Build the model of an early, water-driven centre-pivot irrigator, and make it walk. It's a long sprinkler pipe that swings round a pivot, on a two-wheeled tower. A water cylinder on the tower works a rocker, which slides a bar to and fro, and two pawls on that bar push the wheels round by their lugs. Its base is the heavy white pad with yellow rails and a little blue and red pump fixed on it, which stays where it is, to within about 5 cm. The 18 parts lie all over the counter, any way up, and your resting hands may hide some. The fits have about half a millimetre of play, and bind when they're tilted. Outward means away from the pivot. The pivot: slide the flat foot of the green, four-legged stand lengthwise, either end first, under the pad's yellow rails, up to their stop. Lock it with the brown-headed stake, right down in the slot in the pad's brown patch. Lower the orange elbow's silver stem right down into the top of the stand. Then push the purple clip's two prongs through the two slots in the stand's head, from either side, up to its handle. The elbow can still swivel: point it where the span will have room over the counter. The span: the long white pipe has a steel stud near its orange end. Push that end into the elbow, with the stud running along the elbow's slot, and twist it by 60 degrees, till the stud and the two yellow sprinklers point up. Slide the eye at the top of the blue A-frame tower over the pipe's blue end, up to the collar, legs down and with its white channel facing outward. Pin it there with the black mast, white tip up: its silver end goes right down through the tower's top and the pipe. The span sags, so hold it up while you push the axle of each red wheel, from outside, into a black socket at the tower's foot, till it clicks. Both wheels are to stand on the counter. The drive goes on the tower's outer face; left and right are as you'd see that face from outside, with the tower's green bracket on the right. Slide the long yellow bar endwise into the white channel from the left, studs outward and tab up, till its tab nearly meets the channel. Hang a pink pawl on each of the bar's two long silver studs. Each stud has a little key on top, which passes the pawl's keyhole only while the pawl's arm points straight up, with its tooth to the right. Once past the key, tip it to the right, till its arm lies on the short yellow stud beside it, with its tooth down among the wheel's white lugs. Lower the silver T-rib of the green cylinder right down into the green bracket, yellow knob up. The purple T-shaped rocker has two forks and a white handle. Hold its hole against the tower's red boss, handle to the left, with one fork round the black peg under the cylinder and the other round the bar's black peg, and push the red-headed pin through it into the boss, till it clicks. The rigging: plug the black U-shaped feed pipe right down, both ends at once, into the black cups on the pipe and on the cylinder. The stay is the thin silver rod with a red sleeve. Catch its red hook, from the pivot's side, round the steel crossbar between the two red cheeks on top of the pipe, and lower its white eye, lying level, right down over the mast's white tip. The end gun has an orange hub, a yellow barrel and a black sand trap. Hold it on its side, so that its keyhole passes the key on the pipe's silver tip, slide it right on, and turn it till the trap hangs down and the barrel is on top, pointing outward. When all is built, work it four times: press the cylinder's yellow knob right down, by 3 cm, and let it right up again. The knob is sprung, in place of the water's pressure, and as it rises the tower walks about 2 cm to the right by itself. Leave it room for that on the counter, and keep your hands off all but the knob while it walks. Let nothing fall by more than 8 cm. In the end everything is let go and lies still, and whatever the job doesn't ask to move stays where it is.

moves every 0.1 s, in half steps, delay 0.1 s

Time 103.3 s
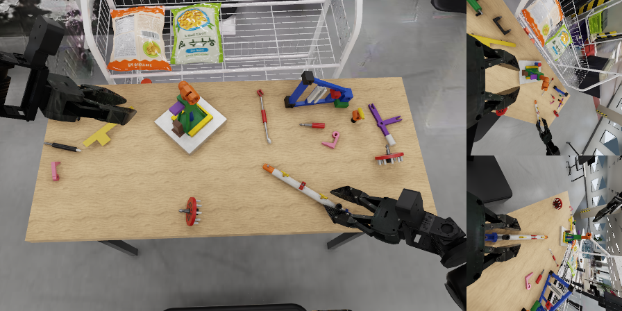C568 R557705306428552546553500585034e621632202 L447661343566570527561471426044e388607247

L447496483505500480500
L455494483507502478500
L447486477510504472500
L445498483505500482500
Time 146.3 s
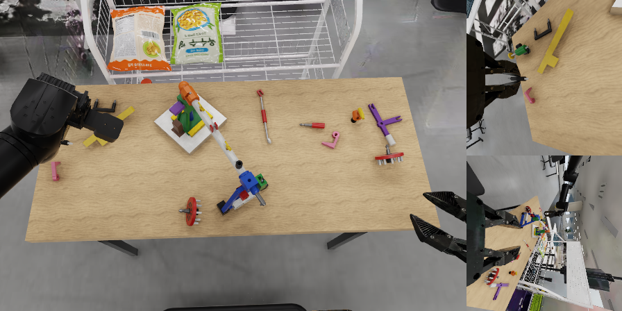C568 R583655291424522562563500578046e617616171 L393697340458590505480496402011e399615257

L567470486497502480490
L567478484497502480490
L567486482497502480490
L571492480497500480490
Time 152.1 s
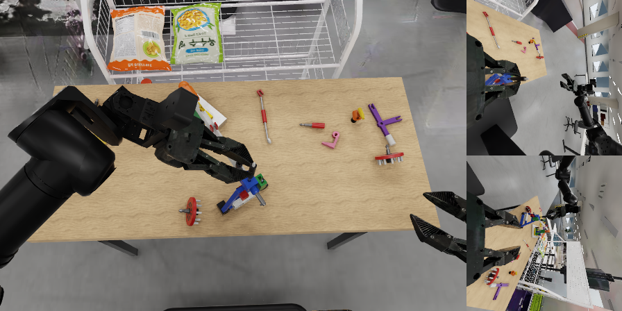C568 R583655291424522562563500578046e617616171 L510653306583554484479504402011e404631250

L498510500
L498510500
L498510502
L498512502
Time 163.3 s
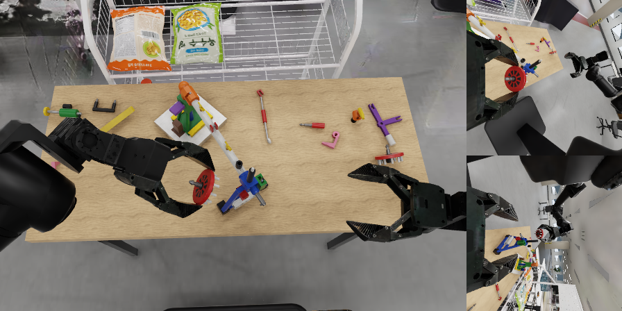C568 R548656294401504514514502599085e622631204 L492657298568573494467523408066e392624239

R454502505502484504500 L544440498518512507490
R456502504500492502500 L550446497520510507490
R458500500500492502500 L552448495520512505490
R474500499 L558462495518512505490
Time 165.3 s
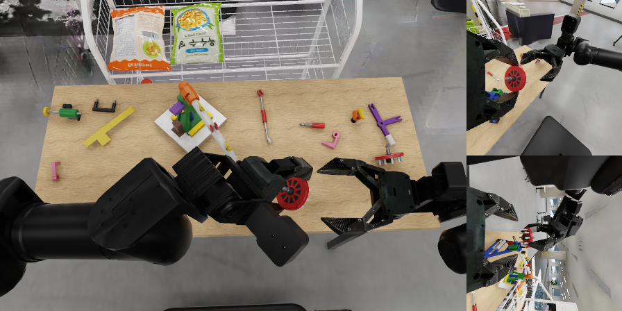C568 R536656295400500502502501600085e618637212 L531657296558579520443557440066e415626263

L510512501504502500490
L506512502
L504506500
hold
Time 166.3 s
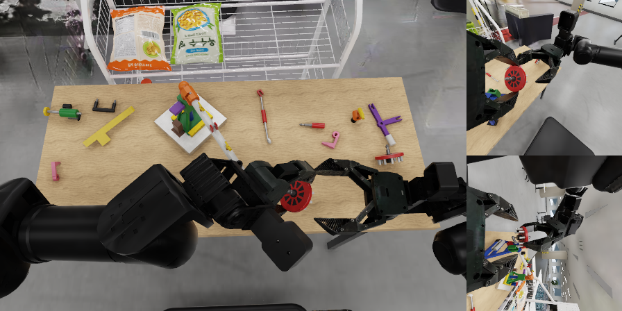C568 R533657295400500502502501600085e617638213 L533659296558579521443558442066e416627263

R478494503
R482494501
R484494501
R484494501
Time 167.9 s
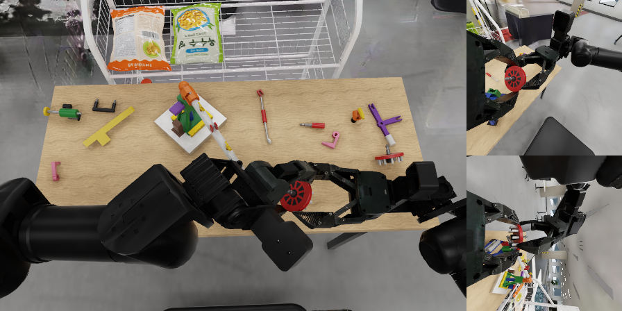C568 R526657295400500502502501600066e615640214 L533659296558579521443558442066e416627263

R498494500
R498494500
R498494500
R498494500
R498494500 L502500500502500500514
R498494500 L502500500502500500512
R498494498 L500500498500500500510
hold
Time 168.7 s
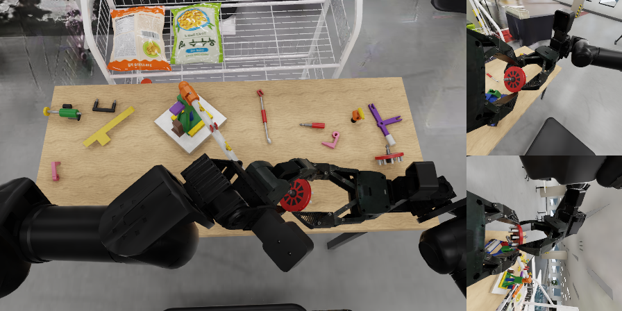C568 R525657295400500502502501600066e615640214 L533659296558579522443558442075e416627263

hold
hold
hold
L492490496
L486482495
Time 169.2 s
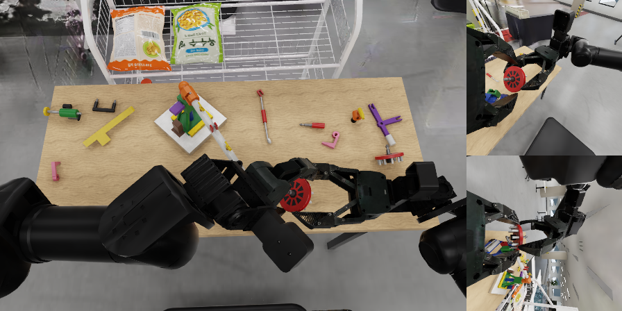C568 R525656295400500502502500600066e615640214 L533659296558579521442558442077e416626263

L476466495
L468458492
L482470497
L496488500
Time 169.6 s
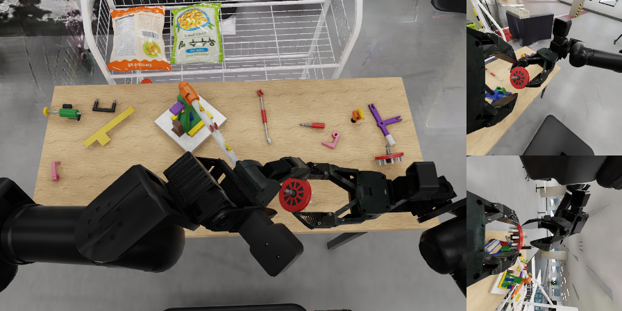C568 R525656295400500502502500600066e615640214 L528653294558579521442557442077e412624262

hold
hold
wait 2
R509472486490506497490 L478470495496504508500
R520442473480512493490 L459440490491506516500
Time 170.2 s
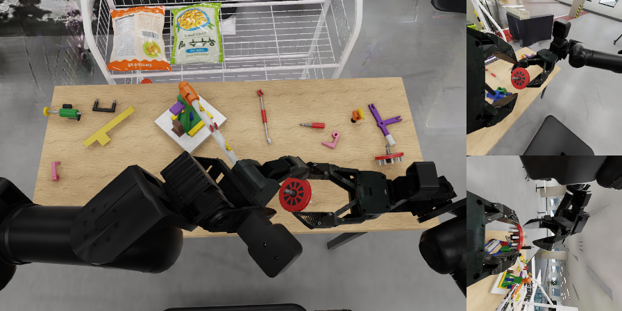C568 R526655295400501503503502600066e617637212 L527652293557580519441556442077e412623263

R521424455477514489490 L458426536491506520500
R519420445475516487490 L464436572487508523500
R497472450477512489490 L461466586489504521500
R476526463482510491490 L456496572489504517500
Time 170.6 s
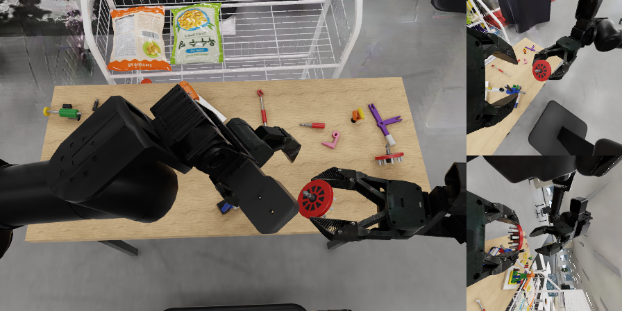C568 R530641288402510515517518597066e629619202 L518640300544589508429540441077e414612270

R472544470480512493490 L455514560487504517500
R481526481488506495490 L472510542493500510500e497466510
R483532487488506495490 L470516536493502510460e496464508
R480554493484510493490 L456526544491506518460
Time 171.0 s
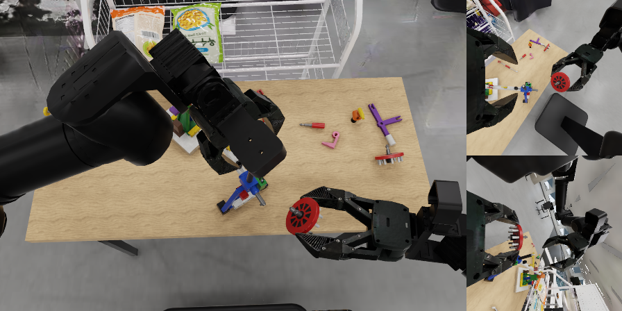C568 R526648283404516521525527593066e629617197 L511642310535594500424529441074e415606273

R475562487480510493490 L449530553489504519465
R482540493488506495490 L470520534491502512483
R482540491488508497490 L479534523491502512494e511476511
R480558493482512493490 L481556517489506515500e521474515
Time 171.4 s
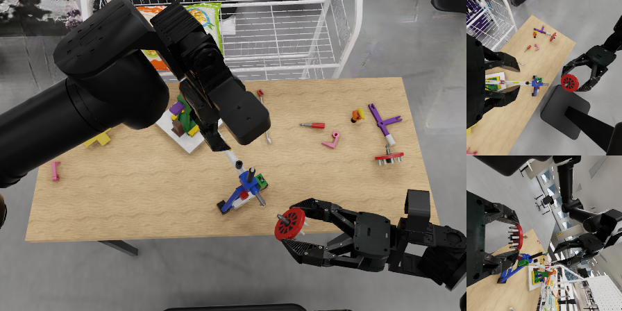C568 R522658282406523526533536588066e628618197 L503647317525597493420516443036e418602275

R477564489480512493490 L477562523489504517500
R476560493482512493490 L489556509491502514500
R476566491480512493490 L500552498495502510500
R478562491482510493490 L504550492496504508500e516494507
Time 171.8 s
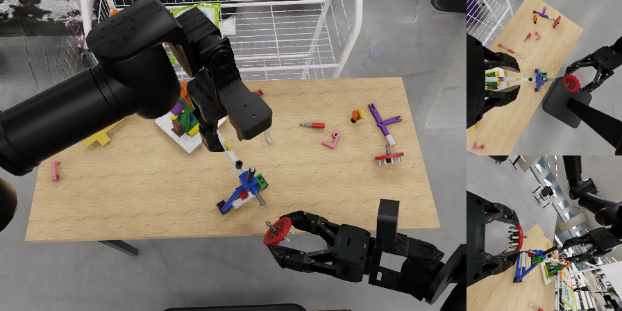C568 R519670281410531530542543580066e627621197 L500656320515598487417505444035e422600277

R480564491480512493490 L502530496e508482506
R480568493480514493490 L496508502
R480564493480512493490
R478564497480512493490
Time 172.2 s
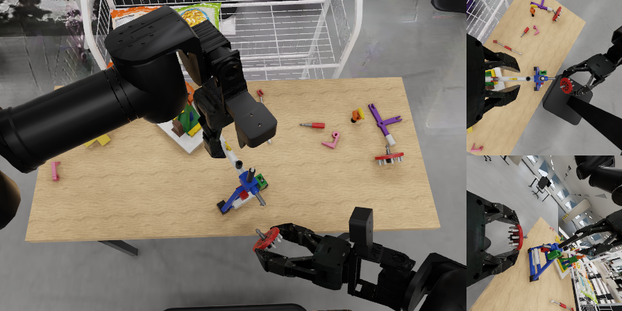C568 R515684279415541534552551569066e622629196 L501662319512598485416501446035e424598278

R476564501482512493490 Le498482502
R476564497482512495490 Le498478502
R471554510482512495490 L496500504
R469544520482510493490
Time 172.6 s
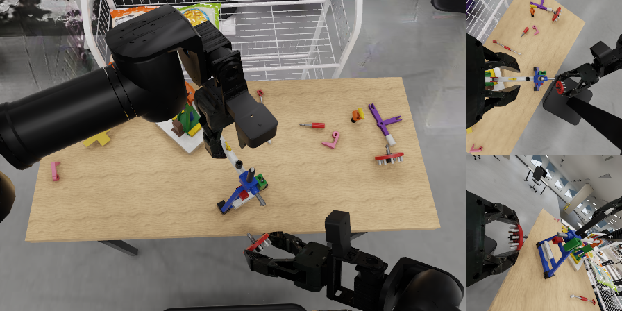C568 R510699279422551536562557554066e614638197 L501663319512598484416501446035e424596279

R473530525486508495490
R479524519490506495490
R483514517492504498490 Le498482502
R483502517 Le498480502
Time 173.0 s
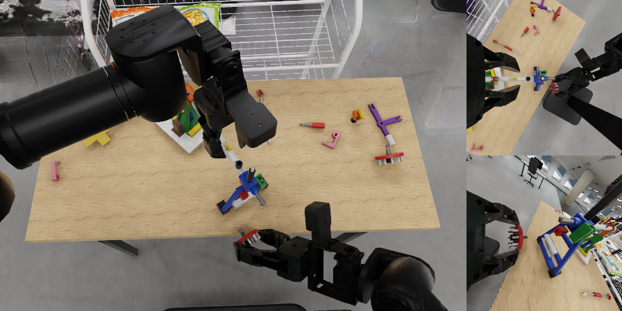C568 R505705283426558536567559545066e607646201 L501663319512598484416501446035e424595279

R487502517498502500490 L496500502
R487502511
R487502509496500500490
R489502511
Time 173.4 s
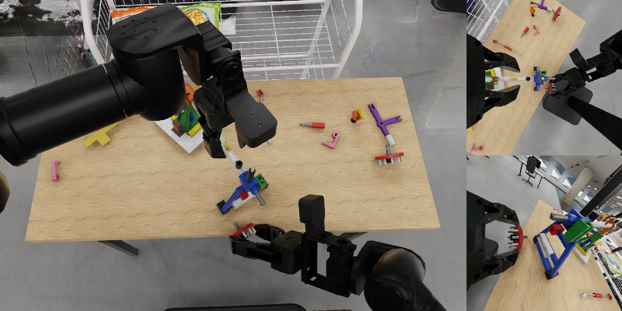C568 R503705287427558536568559543066e604649203 L501663319512598484416501446035e424593279

R489500513498500498490
R492502508
R492500504 Le498486500
R496502500 Le500486500
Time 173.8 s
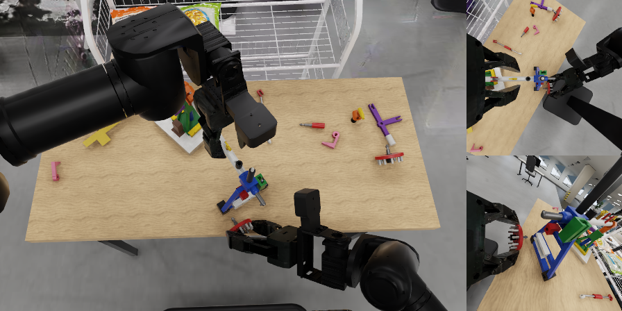C568 R502705289428560535569559542066e602651206 L501663319512598484416501445035e424593279

R496500498
hold
R496500498
R496500498
R496500498
hold
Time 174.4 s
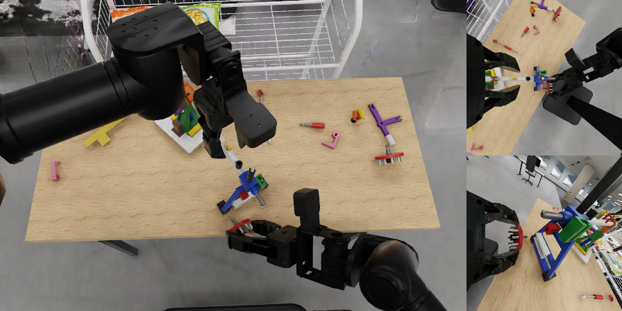C568 R501705289428560535569559542066e602651206 L501663319512598484416501445035e424592279

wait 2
L502520496
L504538492498498502500
L503530490
L502524496
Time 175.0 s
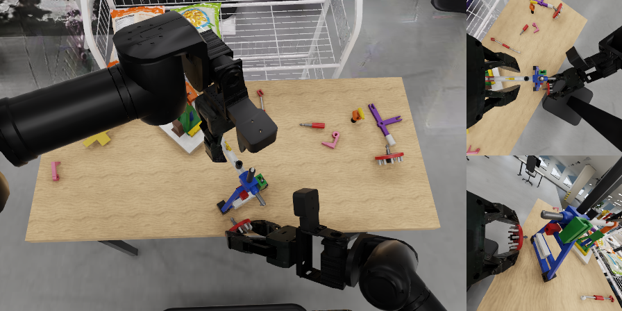C568 R501705289428560535569559542066e601651206 L501667318511598484416500445035e424593279

L502526498
L502522496
L502516496
L502516498
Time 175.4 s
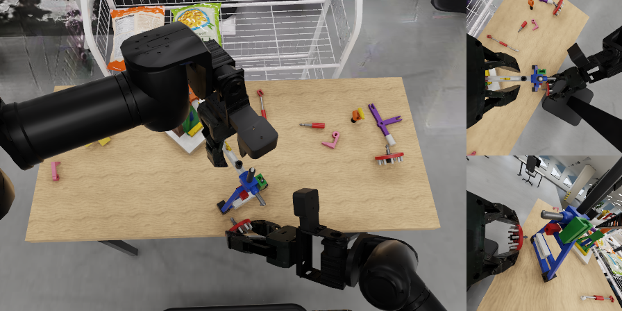C568 R501705289428560535569559542066e601651206 L502671318511598484417500445035e425595279

L500514496
L500506498498500500466
L500502500500500500466
L500502500500500500476
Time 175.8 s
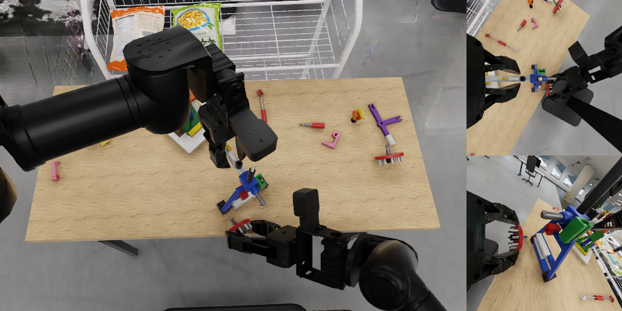C568 R501705289428560535569559542066e601651206 L502673317511598483417500445019e425596279

L502502500500500502487
L500502500500500500487
L500500500500500500487
L500494498496500498490
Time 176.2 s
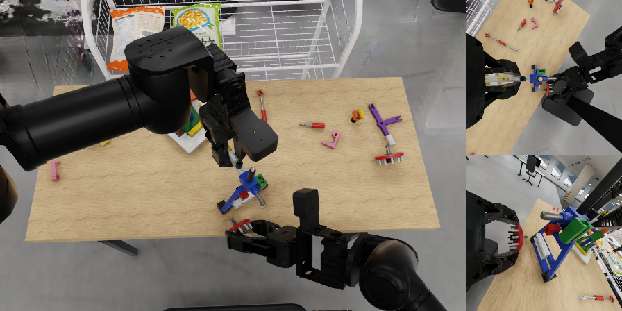C568 R501705289428560535569559542066e601651206 L502673317511598483417500445014e425596279

L500488498494500496490
L502486498492500496490
L502486498492500496490
L502488500
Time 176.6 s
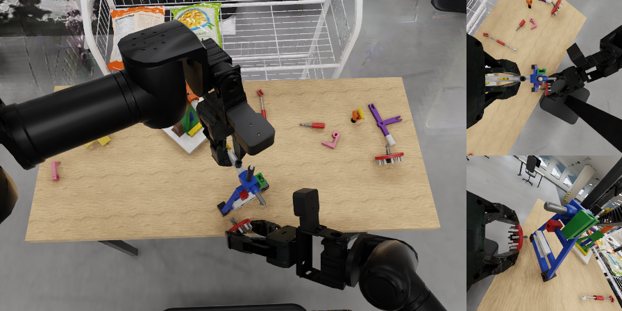C568 R501705289428560535569559542066e601651206 L502671317513597479416499445014e425596279

L502492500
L502494500
L502494500
L502494500
L502494500
L502494500
L502494500
L502496500
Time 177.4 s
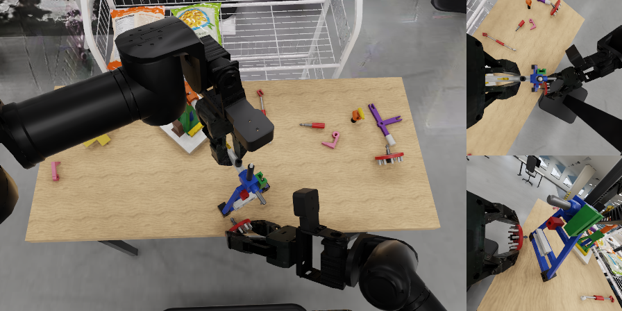C568 R501705289428560535569559542066e601651206 L502670317514597478416499445014e425596279

hold
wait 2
R496504502
R494508504502500502490
R494506508
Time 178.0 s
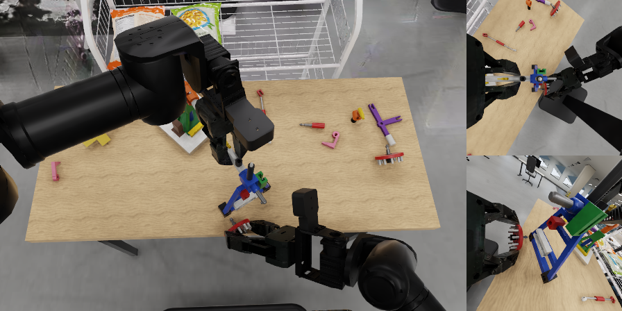C568 R500706289427559535568559542066e601651207 L502670317514597478416499445014e425596279

R493504512
R495500512
R500500508
R498502506
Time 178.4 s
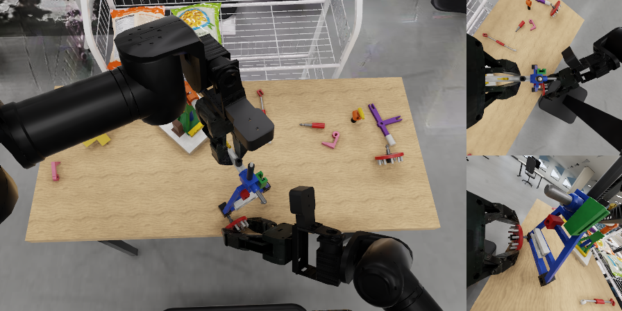C568 R499706291427558535568560543066e600652208 L502670317514597478416500445014e425596279

R496500506
R498502506
R498502508
R498502508
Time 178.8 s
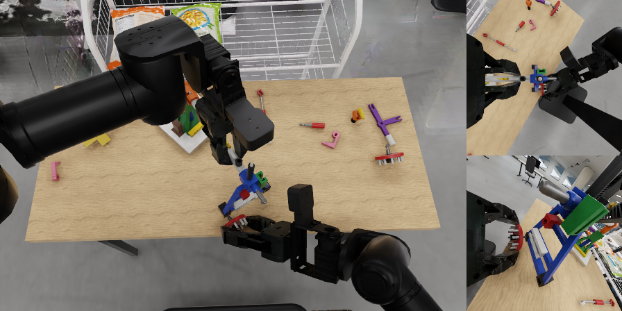C568 R498706292427558535568560543066e599653209 L502670317514597478416500445014e425596279

R498500508
R496502508
R494502508
R495502510
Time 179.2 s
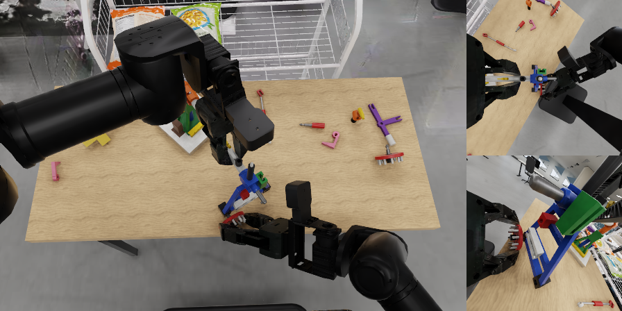C568 R497706294427558535568560543066e598653210 L502670317514597478416500445014e425596279

R495502510
R495502510
R496502508
R496502508
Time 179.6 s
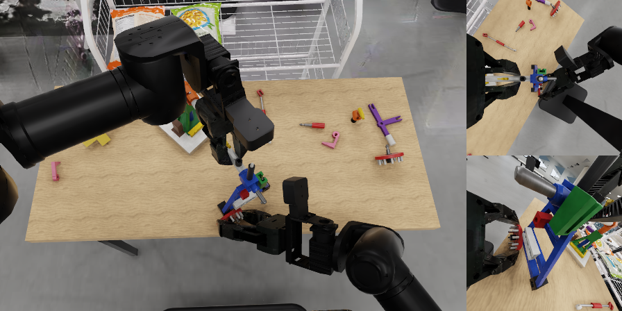C568 R496706296427558535568560543066e596654212 L502670317514597478416499445014e425596279

R496502506
R498502506
R498502506
R498502506
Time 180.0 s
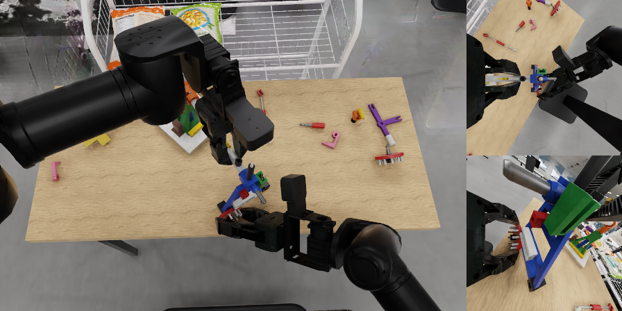C568 R495706297427558535568560543066e595655213 L502670317514597478416499445014e425596279

R498502504
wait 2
L504498498
L504498498
L504498498
L504498498
L504498498
R502500502500502500525 L504498498
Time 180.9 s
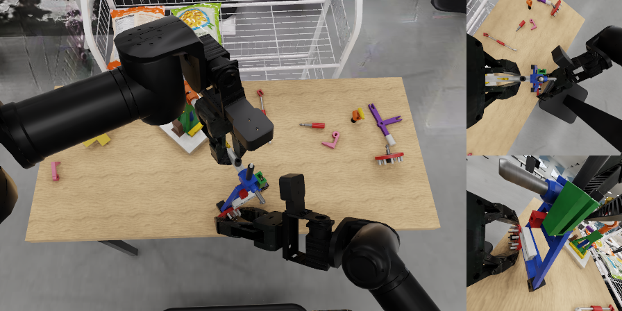C568 R495706297427559535568560543066e595655214 L501670317513597478417499445014e425596279

R502500502500502500525 L504498498
R502500502500500500521
R502500500500500500510
hold
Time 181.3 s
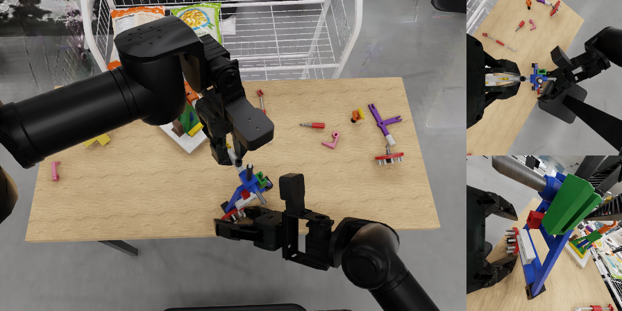C568 R495706297427558535568560542088e595655214 L502670317514597478417499445014e425596279

hold
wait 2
R512494497
R523486491
R533476486502502498500
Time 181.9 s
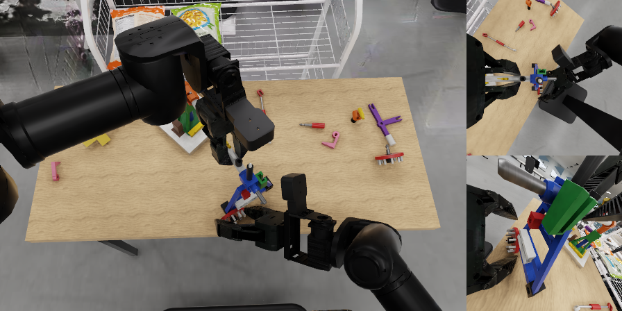C568 R496705297427558535568560542089e596654213 L502670317514597478416499445014e425596279

R539470480
R551468483506504492500
R565472490513508487500
R555472489513508489500
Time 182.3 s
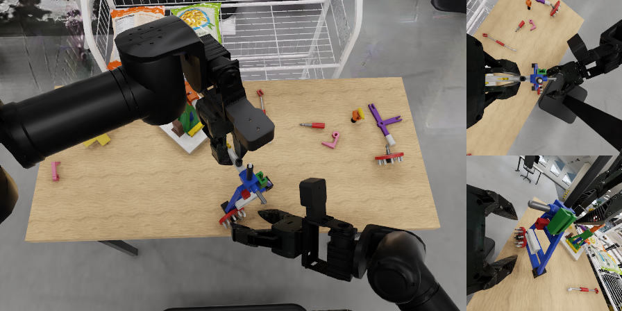C568 R506699294430560540572555542089e603650207 L502670317514597478416499445014e425596279

R558484499511508487500
R566492510513508487500
R573496514515510487500
R544498504508506492500
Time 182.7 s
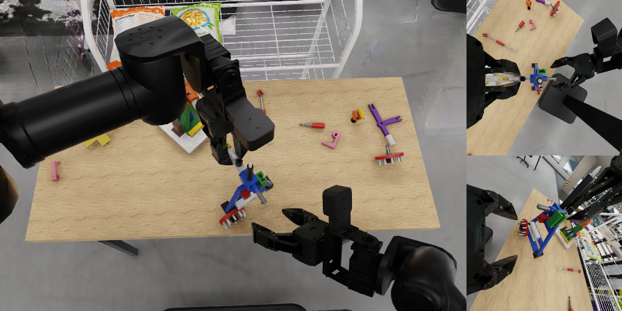C568 R519696295439562550579544542089e610643200 L502670317514597478416499445014e425596279

R542498506506506492500
R559498515511508489500
R571500516513510485500
R544500508509506490500
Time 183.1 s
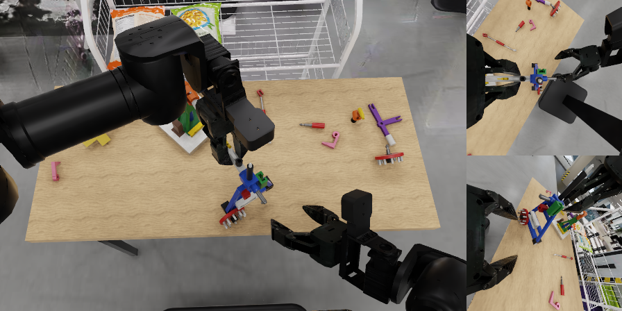C568 R531696297447563557585535541089e614638196 L502670317514597478416500445014e425596279

R544500508508506492500
R561500515513508489500
R571502516513508487500
R546502509507506490500
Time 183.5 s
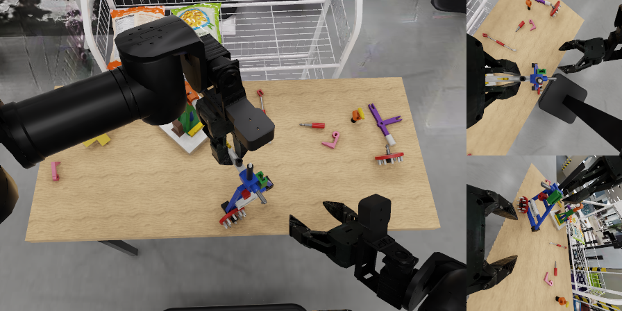C568 R542696300455561565589525538089e617633191 L502670317514597478416500445014e425596279

R548504509507506490500
R561502515511508489500
R573506518513510487500
R546506509509506490500
